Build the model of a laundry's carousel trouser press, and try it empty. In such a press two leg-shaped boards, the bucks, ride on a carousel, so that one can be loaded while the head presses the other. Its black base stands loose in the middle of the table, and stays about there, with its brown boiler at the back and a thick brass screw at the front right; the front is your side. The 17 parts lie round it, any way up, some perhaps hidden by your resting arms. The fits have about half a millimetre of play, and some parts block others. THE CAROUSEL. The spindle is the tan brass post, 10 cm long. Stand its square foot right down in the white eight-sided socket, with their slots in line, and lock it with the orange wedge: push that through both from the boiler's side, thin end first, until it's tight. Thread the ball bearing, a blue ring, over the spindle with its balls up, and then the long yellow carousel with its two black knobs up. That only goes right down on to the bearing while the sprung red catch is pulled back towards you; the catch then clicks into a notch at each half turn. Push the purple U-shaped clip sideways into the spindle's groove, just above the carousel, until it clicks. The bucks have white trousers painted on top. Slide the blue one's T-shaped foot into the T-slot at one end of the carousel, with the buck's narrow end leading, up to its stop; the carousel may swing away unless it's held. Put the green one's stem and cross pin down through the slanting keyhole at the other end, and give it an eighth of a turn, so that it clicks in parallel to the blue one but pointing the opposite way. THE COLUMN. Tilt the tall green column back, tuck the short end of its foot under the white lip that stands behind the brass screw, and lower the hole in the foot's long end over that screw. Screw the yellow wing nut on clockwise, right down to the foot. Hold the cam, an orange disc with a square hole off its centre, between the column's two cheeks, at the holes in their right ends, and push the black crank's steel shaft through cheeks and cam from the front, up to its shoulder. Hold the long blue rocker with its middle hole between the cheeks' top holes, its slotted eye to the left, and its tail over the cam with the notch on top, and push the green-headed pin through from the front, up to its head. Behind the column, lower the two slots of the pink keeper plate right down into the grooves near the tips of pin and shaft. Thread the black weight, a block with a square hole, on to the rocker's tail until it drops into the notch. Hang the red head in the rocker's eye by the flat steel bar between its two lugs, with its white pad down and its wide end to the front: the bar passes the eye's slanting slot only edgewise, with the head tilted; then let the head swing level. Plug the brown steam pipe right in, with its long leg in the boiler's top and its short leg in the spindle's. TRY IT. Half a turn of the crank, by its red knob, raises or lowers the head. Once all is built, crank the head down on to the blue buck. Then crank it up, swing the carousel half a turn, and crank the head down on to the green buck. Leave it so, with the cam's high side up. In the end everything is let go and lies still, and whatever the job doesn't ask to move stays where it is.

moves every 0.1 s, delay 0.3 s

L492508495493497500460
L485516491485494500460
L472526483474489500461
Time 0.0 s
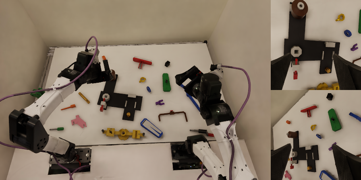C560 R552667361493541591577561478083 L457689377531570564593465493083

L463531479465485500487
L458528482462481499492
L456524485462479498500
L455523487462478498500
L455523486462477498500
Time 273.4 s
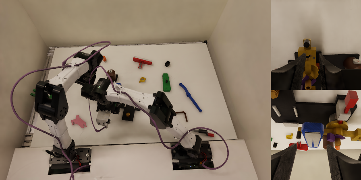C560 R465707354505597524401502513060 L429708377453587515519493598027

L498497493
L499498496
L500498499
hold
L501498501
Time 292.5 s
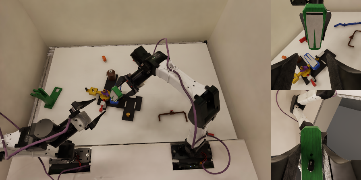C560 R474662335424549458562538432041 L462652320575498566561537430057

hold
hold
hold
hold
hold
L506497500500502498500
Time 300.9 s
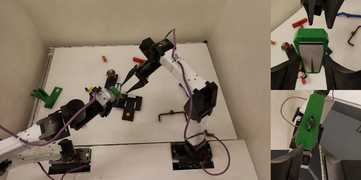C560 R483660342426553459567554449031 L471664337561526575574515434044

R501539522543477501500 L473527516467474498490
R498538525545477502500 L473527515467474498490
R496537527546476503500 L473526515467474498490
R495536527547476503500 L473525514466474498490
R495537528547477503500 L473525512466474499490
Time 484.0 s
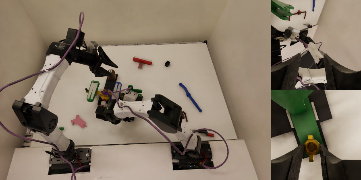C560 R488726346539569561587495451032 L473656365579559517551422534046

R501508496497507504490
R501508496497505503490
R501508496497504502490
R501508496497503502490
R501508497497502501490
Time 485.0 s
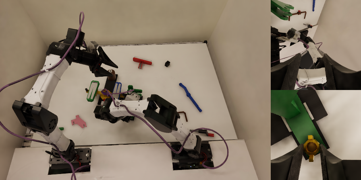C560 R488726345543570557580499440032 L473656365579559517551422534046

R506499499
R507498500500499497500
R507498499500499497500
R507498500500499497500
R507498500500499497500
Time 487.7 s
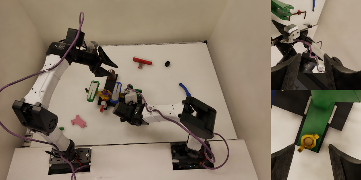C560 R487724345478575563594501533068 L473656365579559517551422534046

R491490499508459502500
R493492498507468502500
R496493499507475502500
R498495500507484502500
R500498500506490502500
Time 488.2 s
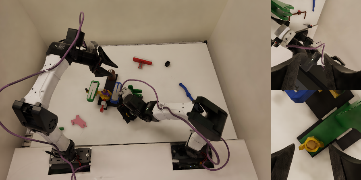C560 R484724345449574544567502574068 L473656365579559517551422534046

R501500501506494502500
R502501503505496501500
R503501504505497501500
R503503504505498500500
R504504504505499500500
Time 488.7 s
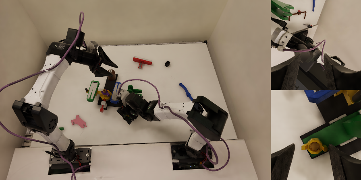C560 R482725344443572539558502582068 L473656365579559517551422534046

R505504503504499499500
R505503503504499499500
R505501503504499499500
R505501503504499499500
R505501503504499499500
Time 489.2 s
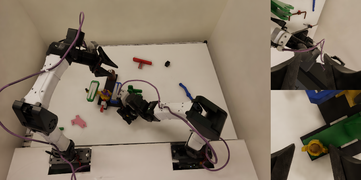C560 R482725344442571539557502582068 L473656365579559517551422534046

R504500503504499500500
R503499503503500500500
R502497504
R501495504
R500495503
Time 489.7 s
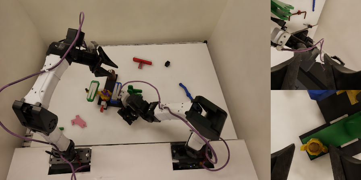C560 R483727344442571539555500583068 L473656365579559517551422534046

R500496501
R500496501
R499496500
R499498500
R500499499
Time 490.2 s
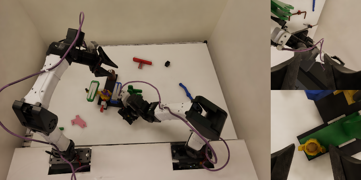C560 R483726345442571541556498583068 L473656365579559517551422535046

hold
hold
R500501499500500500467
R500501499499500500467
R500501499500500500476
R500501499499499500486
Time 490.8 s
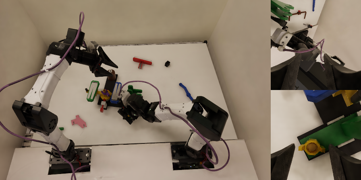C560 R483726345442570541556498583059 L473656365579559517551422535046

R500501499499499500486
R500501499499499500486
hold
hold
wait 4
R503506496499503498490
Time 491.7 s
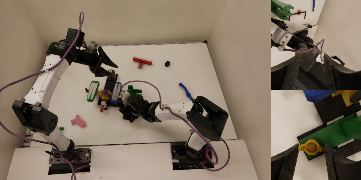C560 R483725345442570541556499583050 L473656365579559517551422535046

R507510494497507496490
R507510494497516496490
R509510497498525496490
R509510498498535496490
R509510498498542496490
R509510499497547496490
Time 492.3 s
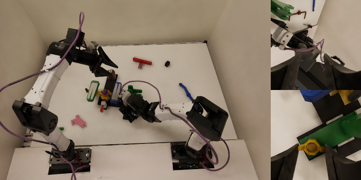C560 R483725345445570546563499577050 L473656365579559517551422535046

R510509499497550496490
R510508498497551497490
R510508498498551498490
R509508497499552500490
R509507496500552500490
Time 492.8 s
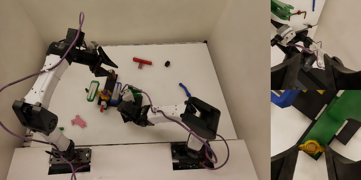C560 R485726346475571565593498538050 L473656365579559517551422535046

R508507496501551501490
R508506496501549501490
R508506496502543501490
R507506497503539500490
R506505497504530500490
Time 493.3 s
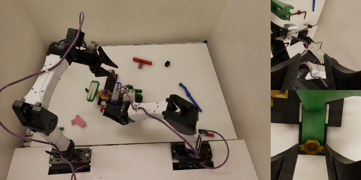C560 R487726346516573566598496480050 L473656365579559517551422535046

R505505497503523500490
R504505497503514500490
R503505498502509499490
R502505498501505498490
R502505498501503497490
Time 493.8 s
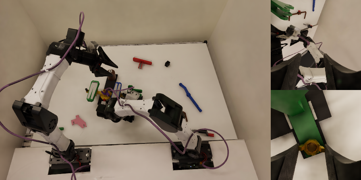C560 R488726346536573558586499448050 L473656365579559517551422535046

R501505498501501496490
R501505497500501496490
R502505499500501496490
R502505499
R502505499
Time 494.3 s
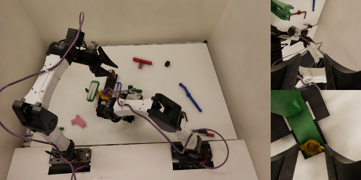C560 R488726346538573557583499445050 L473656365579559517551422535046

R502505499
R502505499
R502505499500499498519
R502505499500499498519
R502505499500499498517
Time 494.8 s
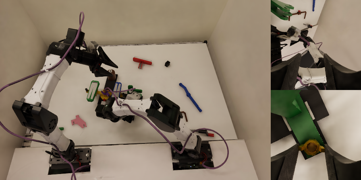C560 R488726346539572557583499444050 L473656365579559517551422535046

hold
R501495499
R502494499
R502495500
R502495500
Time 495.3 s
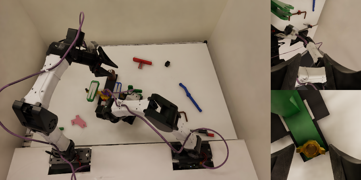C560 R488729345541572556583497444068 L473656365579559517551422535046

R502495500
R501494501
R501494501
R500494501
R500495501
R501498501
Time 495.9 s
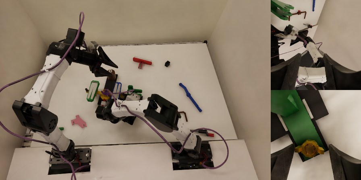C560 R488729345541572556583497444068 L473656365579559517551422535046

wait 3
R501493502500500500500
R501486503500500501500
R499481502500487501500
R496479502501473501500
R494483503502459501500
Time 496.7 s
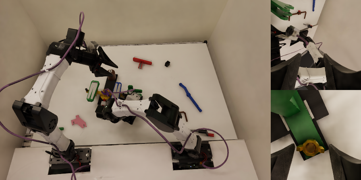C560 R488727345540572557583498444068 L473656365579559517551422535046

R487489506502451502500
R486495506502445499500
R480497506503441499500
R471498508502439503500
R466496508502439505500
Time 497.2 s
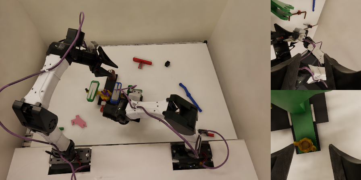C560 R493721344515572568598496482069 L473656365579559517551422535046

R465494509502441507500
R464493506503443508500
R465493504503449508500
R467493502503455508500
R469494501502464509500
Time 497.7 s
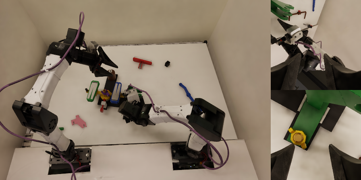C560 R492723345474574562589493545069 L473656365579559517551422535046

R473495501502472509500
R476497501502481509500
R478497502502487509500
R479499503501491509500
R481501504501494509500
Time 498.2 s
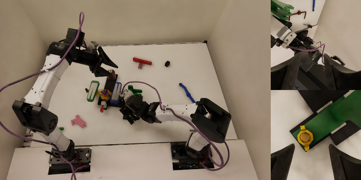C560 R489725344453575547566494575069 L473656365579559517551422535046

R483502505501495508500
R484504505500496507500
R484503505500497507500
R485503505500497507500
R486502504500497506500
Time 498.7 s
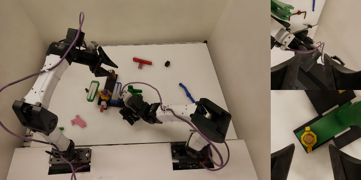C560 R487725344449573546563495578069 L473656365579559517551422535046

R486502504499497506500
R486501504499497506500
R486501504499497506500
R487500505500498506500
R488496504501498506500
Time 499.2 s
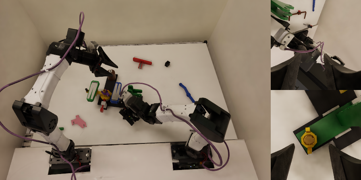C560 R487726344448573545562495578069 L473656365579559517551422535046

R490494504502499505500
R494495503501499503500
R498498501
R500499501
hold
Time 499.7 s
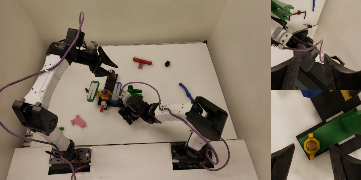C560 R483726345444570544561499580069 L473656365579559517551422535046

hold
R500500500500501499460
R500500500500501499460
R501500500500501499460
R500500500500500500486
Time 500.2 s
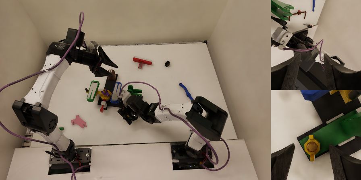C560 R483726345443570544560499580057 L473656365579559517551422535046

R500500499500500500486
R500499499500500500486
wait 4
R503504498499504498490
R506507495498507497490
R507507497498517497490
R507507498498526497490
R508507499498536498490
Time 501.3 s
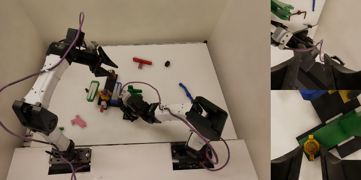C560 R483726345444570545562499579031 L473656365579559517551422535046

R509507500498543498490
R509506500498548499490
R509506499498551500490
R509506499498552501490
R509506498499553503490
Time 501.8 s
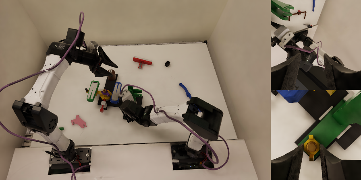C560 R484726346466571562586496551031 L473656365579559517551422535046

R509505497499553504490
R509505497500554504490
R509505497501552504490
R509505498502551504490
R508504497504546504490
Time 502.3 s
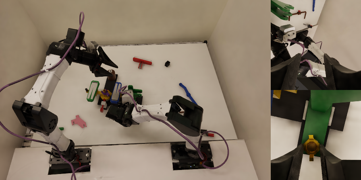C560 R486727346509572569600493495031 L473656365579559517551422535046

R507504497504542504490
R506504498504533504490
R505504498503525504490
R503504496502516504490
R502504497501511503490
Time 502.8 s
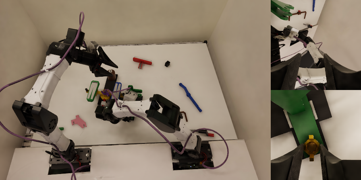C560 R488727345541570558585493448031 L473656365579559517551422535046

R502504497500507502490
R501504498499505501490
R501504498499503501490
R501504498
R501504498
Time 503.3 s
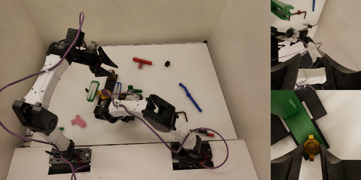C560 R488727345545570555578498438031 L473656365579559517551422535046

R501504498
R501503498
R501503498
R501503498
R501503499
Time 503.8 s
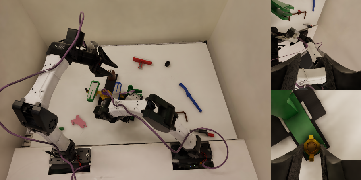C560 R488727345546570555577499437031 L473656365579559517551422535046

R501503499
R501503499
R501503499
R501503499499500499538
R501503499499500499538
R502501500500500499532
R506497501501499497500
R507495502502499496500
R507495503502499496500
R506494503502499497500
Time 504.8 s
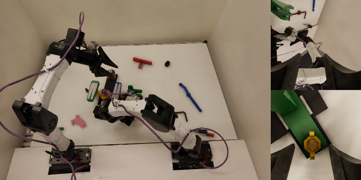C560 R486729344544573552577499436068 L473656365579559517551422535046

R506494503502499497500
R506495503502499497500
R504495503502499497500
R503496502
R501497502
R499498501
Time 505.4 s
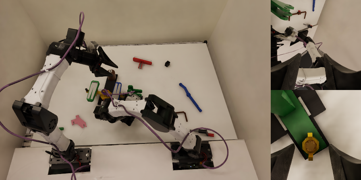C560 R488729344546572552577498436068 L473656365579559517551422535046

R498498501
R498499500
R498499500
R498499500
R498499500
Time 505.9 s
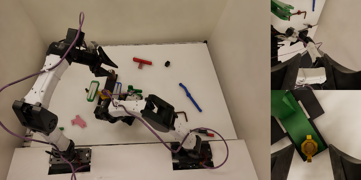C560 R489728344547570553577497436068 L473656365579559517551422535046

R498499500
R498499500
R498499500
R498499500
R498499500
R498499500
R498499500
R498499500
R498499500
R498499500
R498499500
R498499500
R498499500
R498499500
R497492500501498502500
R497485500501496502500
R497481501501482502500
R496478502501469502500
R498482504502455501500
R493487506503447500500
R487495507504441499500
R480498508504438500500
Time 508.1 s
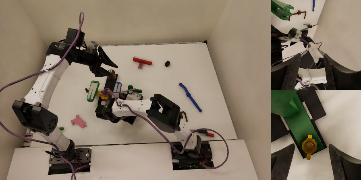C560 R490723344534572560587499451068 L473656365579559517551422535046

R477499508505436500500
R474498507504435502500
R474496507504438503500
R474497503503440503500
R475498499503446503500
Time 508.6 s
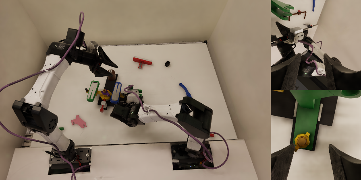C560 R491723345491572568599497517068 L473656365579559517551422535046

R478499496503452504500
R481501495503461504500
R485503494503469504500
R487505494503478504500
R491508494502485504500
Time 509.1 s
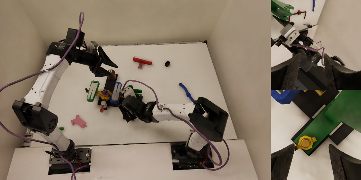C560 R487723347457573553576498565068 L473656365579559517551422535046

R492508496502490504500
R493509499502493504500
R493509500502495504500
R494510500501496503500
R495511500501496503500
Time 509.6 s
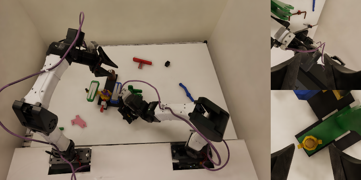C560 R485724345449572546565498576068 L473656365579559517551422535046

R496509499501496503500
R496508499501496503500
R496507499501496503500
R496506499501496503500
R496507499501496503500
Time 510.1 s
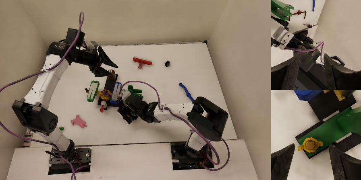C560 R484725345448572546565498576068 L473656365579559517551422535046

R496507499501496502500
R496506500501497502500
R495501502501498503500
R495497502501499503500
R497497502
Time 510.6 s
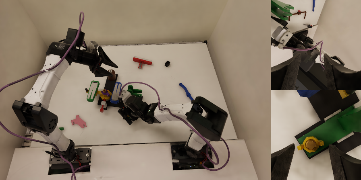C560 R484727344447572545563498578068 L473656365579559517551422535046

R498498500
R500499500
hold
hold
R501500499500500500467
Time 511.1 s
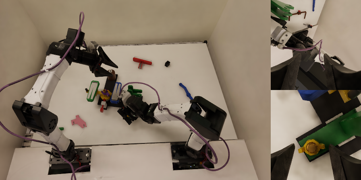C560 R483727345444570545562499578068 L473656365579559517551422535046

R501500499500500500467
R501500499500500500476
R501500499500500500486
R501500499500500500486
R501500499500500500486
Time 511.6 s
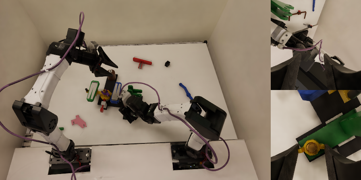C560 R483727345445570545562499578050 L473656365579559517551422535046

hold
hold
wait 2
R503504497499503498490
R505508495498507497490
R506508496498516497490
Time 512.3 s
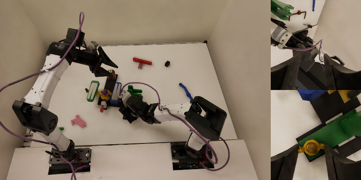C560 R483727345444570545562499578050 L473656365579559517551422535046

R507508499498526497490
R508507500498536497490
R508507500497543497490
R509507500496548497490
R509507500497550498490
R509507499497551499490
